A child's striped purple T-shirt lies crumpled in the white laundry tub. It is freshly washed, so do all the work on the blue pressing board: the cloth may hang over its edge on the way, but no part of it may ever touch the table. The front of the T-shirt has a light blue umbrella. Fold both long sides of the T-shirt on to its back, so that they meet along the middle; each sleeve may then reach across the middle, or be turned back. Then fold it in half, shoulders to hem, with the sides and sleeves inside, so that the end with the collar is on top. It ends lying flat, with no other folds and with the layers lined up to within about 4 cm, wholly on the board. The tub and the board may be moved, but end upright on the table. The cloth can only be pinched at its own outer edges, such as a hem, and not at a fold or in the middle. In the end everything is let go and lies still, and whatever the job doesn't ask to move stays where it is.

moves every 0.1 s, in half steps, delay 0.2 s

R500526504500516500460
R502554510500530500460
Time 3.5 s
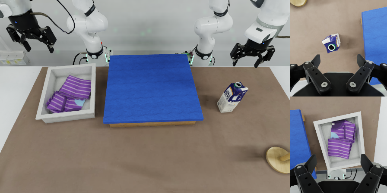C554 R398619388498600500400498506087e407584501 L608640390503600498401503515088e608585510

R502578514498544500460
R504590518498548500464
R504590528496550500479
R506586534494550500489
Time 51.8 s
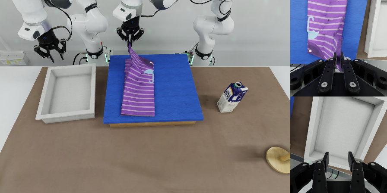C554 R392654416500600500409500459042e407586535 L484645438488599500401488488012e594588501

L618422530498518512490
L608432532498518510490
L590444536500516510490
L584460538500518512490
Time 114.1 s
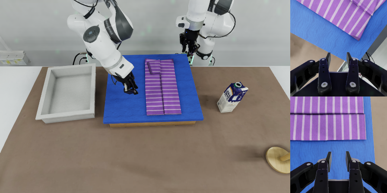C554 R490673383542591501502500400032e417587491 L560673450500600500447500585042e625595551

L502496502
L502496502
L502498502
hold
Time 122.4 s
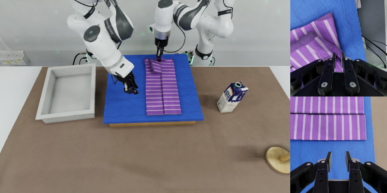C554 R491674384542591501502500400032e417587492 L523692459500600500524500597016e615586527

R530522580498498492500 L504484586
R528526582496498490500 L506484590
R530526582496498490500 L508486590
R530526578496498488500 L506486588500496506490
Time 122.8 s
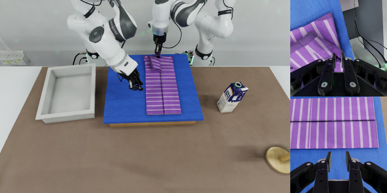C554 R497677394547588502501502400032e418586497 L522692469503600500526500597016e617586530

R520520562494498492500 L506486570500496506490
R516516554494498494500 L506486564502496508490
R514512548494498494500 L506486556502496508490
R516512544496498494500 L506486554502496508490
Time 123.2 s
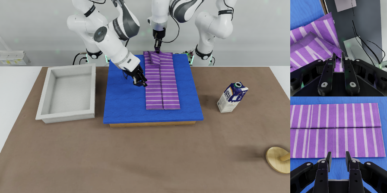C554 R502681403552585502500502400032e419585503 L522692478503600499526500597016e621588533

R514510540496496496500 L504486550502496508490
R512508536496496496500 L504486546502498508490
R512506532496496496500 L504486540502498506490
R510504530496498496500 L504484536502496506490
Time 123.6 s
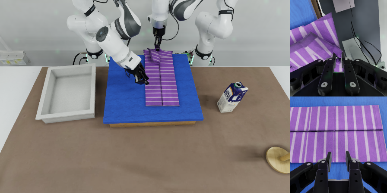C554 R505683407555584502500502400032e419585505 L522692484503600499526500597016e623588535

R510504528496498496500 L502484532502496508490
R510502528496498496500 L502482532502496508490
R508502526494496498500 L502482528500496508490
R506500522494496498500 L502480524500496508490
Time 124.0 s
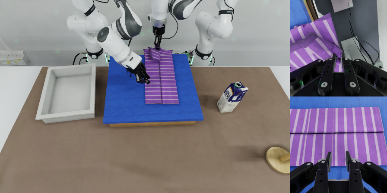C554 R506684410556583502500502400032e419584506 L523693487504600500526499597016e623589536

R502498518494496500500 L502480518500496510490
R502496516 L500478516500496510490
R500496514 L500476514500496510490
R500496514 L498476512500496510490
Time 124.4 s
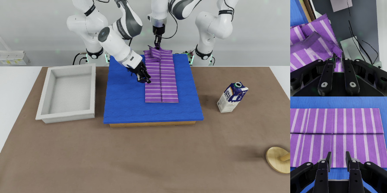C554 R507685411557582501500501400032e419584507 L523693488504600500526499597016e624589536

R500496514 L500476508498496510490
R500496512 L500480502498498508490
R500496508 L500484498
R500498504 L500490496
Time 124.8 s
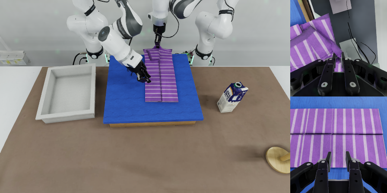C554 R507685412557582501501500400032e419584508 L523691490501600501524499597016e626590538

L498498494
L498502494
L496504496
L496504498
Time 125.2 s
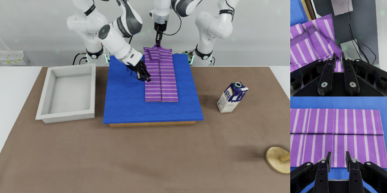C554 R507684413556583500502499400032e419584510 L523690490499600499523501597016e628591541

L496504500
L496504502
L496504502
L496504502
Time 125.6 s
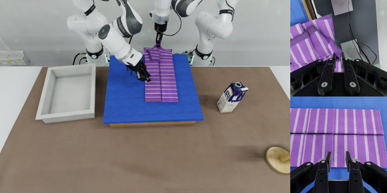C554 R507684413556583500502499400032e419584510 L523690489499600499524501597015e628591541

L496502502
L494502502
L494500500
L494498500
L494496500
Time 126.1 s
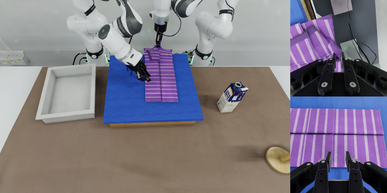C554 R507684413556583500502499400032e419584510 L524691490500600500524500597015e627591540

L494494500
L494496500
L496498500
hold
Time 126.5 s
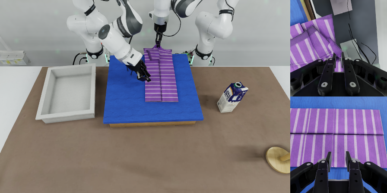C554 R507684413556583500502499400032e419584510 L523690490500600500524500597015e627591540

hold
hold
hold
hold
R502498498
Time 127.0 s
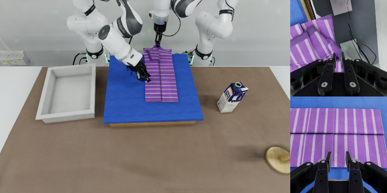C554 R507685413556583500502499400032e419584510 L523690490500600500524500597015e627591540

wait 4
R510516484
R520530466502502498500
R528542458
R536550456
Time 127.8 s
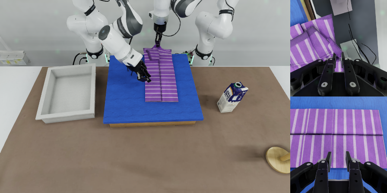C554 R507685411557582500501499400032e420585507 L523690490500600500524500597015e627591540

R534546468
R530538480
R524526498 L502482498
R518518510 L502464496502500500490
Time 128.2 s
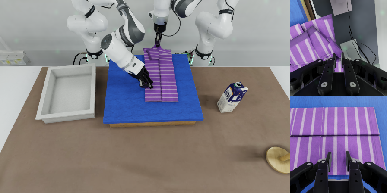C554 R511692405559581501499501400032e420586498 L523690490500600500524500597015e627591540

R512520522498498506500 L504436492506498498490
R510520532498498506500 L508414488508498498490
R506520536500498506500 L510408484508498498490
R504520544500498506500 L512402476508498498490
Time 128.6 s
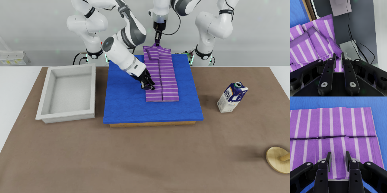C554 R513692405559581500499500400032e421586496 L522684490499600503523497597015e627590539

R504518552500498506500 L514402470506498498490
R502518560502498506500 L516402464506498498490
R502518566502498506500 L516404456506498496490
R500520574502498506500 L516406450506498496490
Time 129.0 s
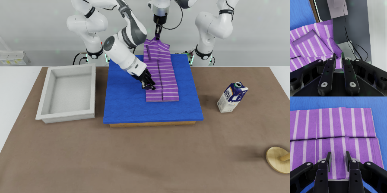C554 R514692405559581499499499400032e421586496 L521670487498600508521492598015e627590538

R496520576502498506500 L514412446506498494490
R494520576502496506500 L510418436508496494490
R490520574502496506500 L510422430508496492490
R488520568502496508500 L510428426508496490490
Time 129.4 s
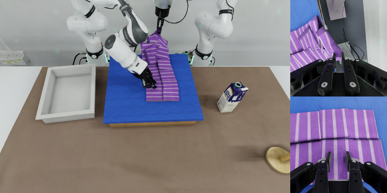C554 R515692408560580498499499400032e421586498 L522657482496599513518488598015e625589536

R486520562502496508500 L510430420506494490490
R484520556502496508500 L508434416506494490490
R484520552502498506500 L510438416506494490490
R484520548502498506500 L510442412508494490490
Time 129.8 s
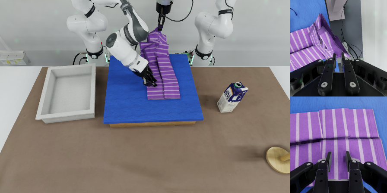C554 R516692411559580499500499400032e421586500 L521646472496598518513482598015e620587530

R484520548502498506500 L510446406508492490490
R484520546502498508500 L512450404508492490490
R484520546502498508500 L512456400508492490490
R484520540502498506500 L512462398508492490490
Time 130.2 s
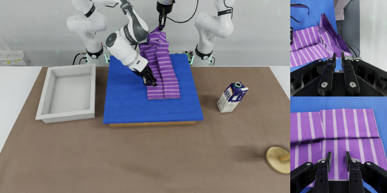C554 R516692412560580499499499400032e421586501 L521639460496597523508477597015e613585521

R484520536504498506500 L512466398508492490490
R484520534504498506500 L512474396508492488490
R484520532504498506500 L512480394508490488490
R484518532504498506500 L512486398508490488490
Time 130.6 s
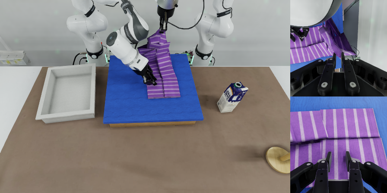C554 R516692413559581499500499400032e421585502 L521635447496596529501471596015e606585510

R484518532504498506500 L510494398508490488490
R484520530504498506500 L512502398508490488490
R484520530504498506500 L512504402506488488490
R480514528504500506500 L512514404506488488490
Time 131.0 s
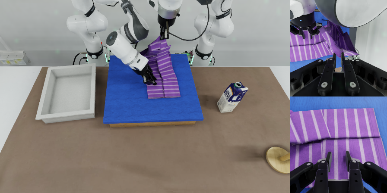C554 R515692413559581499500498400032e421585502 L521636433497594534496466594015e599588498

R474510528504500508500 L512520404508488488490
R468506526504500508500 L512524410508488488490
R452496526504500512500 L512532412508488488490
R438486522504500514500 L512538414508490488490
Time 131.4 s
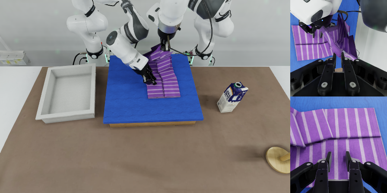C554 R515692414559581499500498400032e421585504 L521641419497592539489461591015e593592485

R426476518504500516500 L512540420508490490490
R414466510502502516500 L512546424508490490490
R410456504500502516500 L512552428508490490490
R410448500500504516500 L512554434508492490490
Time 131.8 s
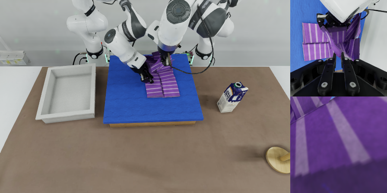C554 R508691417555584501502500400032e420584508 L521649408498590544484456589015e588600474

R410446498500504516500 L510560440508492492490
R410446498498504516500 L510564446508492492490
R410448498498504516500 L512564450508494492490
R412450500498504516500 L512566458508494494490
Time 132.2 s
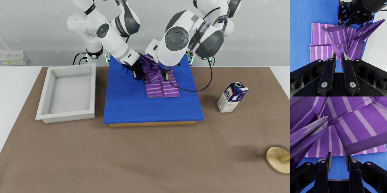C554 R498686417550587502502501400032e418584515 L521661399498587548480452586015e584607464

R418452500498504516500 L510562464508494494490
R428454500498504514500 L510554470506496494490
R442462500498506512500 L508534476
R450468500500506512500 L506524480502498498490
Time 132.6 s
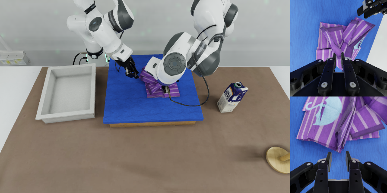C554 R488681417546589502503500400032e417584521 L521674395499585553477448582014e582614458

R456472500500506512500 L506518484
R458474498500504510500 L508514486
R460472496498504510500 L508512486500498500490
R462472496498504508500 L510510488
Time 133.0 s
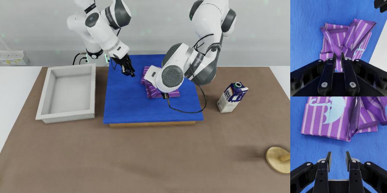C554 R484679417543590502502501400032e417585524 L521679393500584555476447581014e581618455

R466472496498504508500 L510510488
R466472496498504508500 L508510488500498500490
R466472496500504508500 L506512490
R468474496500504508500 L506512490
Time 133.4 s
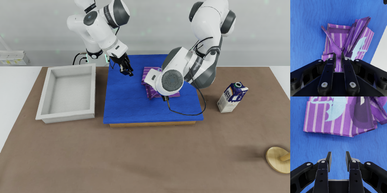C554 R482678417542591501503500400032e417585525 L521682393500583556475446580014e581619455

R470476496500506508500 L504512490
R474476494498506508500 L504510490
R478476494498504506500 L504510490
R478478494498504506500 L504510490
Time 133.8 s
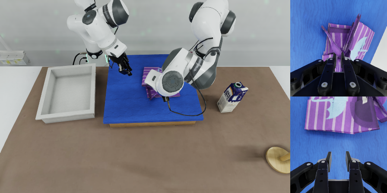C554 R481677417541591502502501400032e417585526 L521682393500583556475446580014e581619454

R478478494498504506500 L504510490
R482480496500504506500 L504510492
R490484498 L502508494
R496492498 L502508496
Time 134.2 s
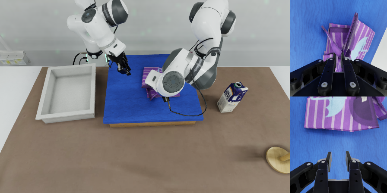C554 R479675417539592501501500400032e417585527 L522682392499583556475446580014e581619454

L502506498
L502506500
R502504498 L502506500
R502504498 L502506500
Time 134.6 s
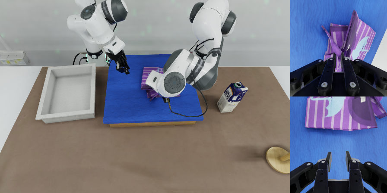C554 R478674417538592500500500400032e417585528 L522683392499583556475446580014e582620454

R502504498 L502506500
R502504498 L502506500
R502504498 L504504502
R502504498 L504502502
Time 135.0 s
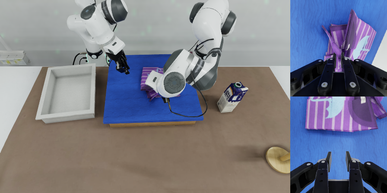C554 R478674417538592500500500400032e417585528 L521683391498583555475446580014e582620454

R502504498 L504502502
R502504498 L504502502
R502504498 L504502502
R502504498 L504502502
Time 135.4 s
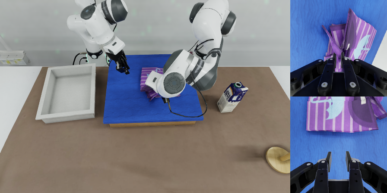C554 R478674417538592500500500400032e417585528 L521683391498583555475446580014e582620454

R502502498 L504500502
L504500502
L504500502
L506500502
R502498498 L506500502
L506500502
L504500502
L504500502
L504500502
L504500502
L516504498502498498490
L526506494502496498490
L526506494
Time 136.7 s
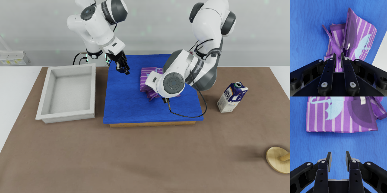C554 R478674417538592501500501400032e417585528 L522683391499583555475446580014e582620454

L530508492500494498490
L530508492500494500490
L524506494500494500490
L516496498
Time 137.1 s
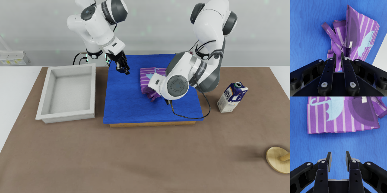C554 R478674417538592501500501400032e417585528 L526685390499583556472446579014e583620453

L514490498
L514488498498496502490
L516488496498494502490
L520488496498494502490
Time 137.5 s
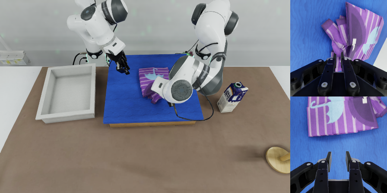C554 R478674417538592501500501400032e417585528 L528687389498582557471445578013e584620453

L518486498496494502490
L512482500496496502490
L508480504
L506478506
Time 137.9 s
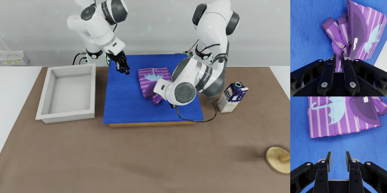C554 R478674417538592501500501400032e417585528 L530689388497582557470445578013e585620452

L504476506
L504476504
L504478504
L502480504
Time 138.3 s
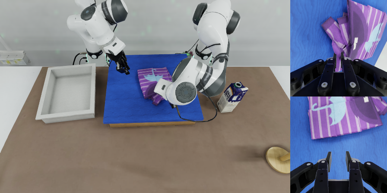C554 R478674417538592501500501400032e417585528 L530688388497583556470446578013e586618453

L498488504
L494494504
L492500504
L492504502
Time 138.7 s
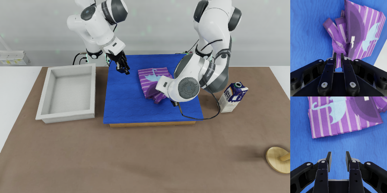C554 R478674417538592501500501400032e417585528 L532685388497584555469447579013e586616455

L494502500
L494500498
L494500498
L496500498
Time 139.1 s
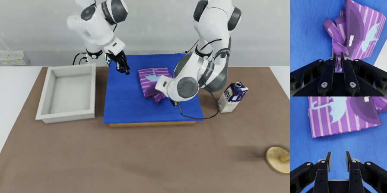C554 R478674417538592501500501400032e417585528 L531686389497583555470447579013e586616455

L496500498
hold
hold
hold
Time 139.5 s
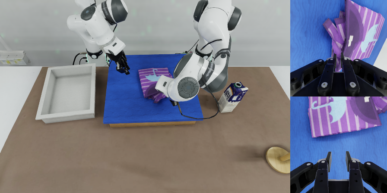C554 R478674417538592501500500400032e417585528 L531686389496583555470446579013e586616455

hold
hold
hold
hold
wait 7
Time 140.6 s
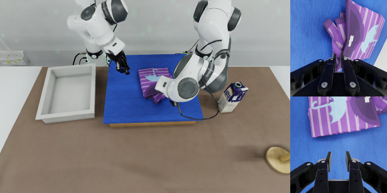C554 R478674417538592501500500400032e417585528 L530686388496583555470446579013e586616455

hold
L502498502502500500520
L502498502502500500520
L500500500502498500520
L500500500500498500512
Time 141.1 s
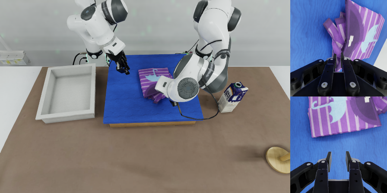C554 R478674417538592501500500400032e417585528 L531686389496583556470446579021e586616454

hold
hold
hold
hold
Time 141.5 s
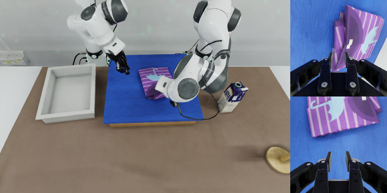C554 R478674417538592501500500400032e417585528 L531686388496583556470446578032e586617454

hold
hold
hold
L506460496486500498500
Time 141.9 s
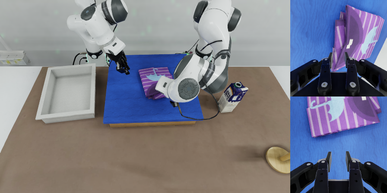C554 R478674417538592501500500400032e417585528 L531686388496583556470446578032e586616455

L514420492470500498500
L544394502462502496510
L576382518458504492510
L612394538460506490510
L634410550462506490500
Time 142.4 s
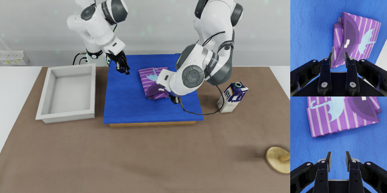C554 R478674417538592501500500400032e417585528 L531673386493589544469456584041e589609462

L638440552466508490500
L634462552468508492500
L622478550470510492500
L618490548472510492500
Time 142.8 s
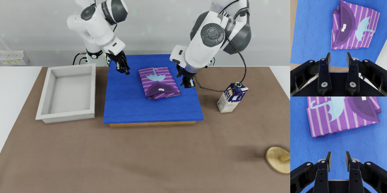C554 R478674417538592501500500400032e417585528 L546658390494596528468471590042e598594479

L618494546472510490500
L614498544472510490500
L594500536476510492500
L584502534478510492500
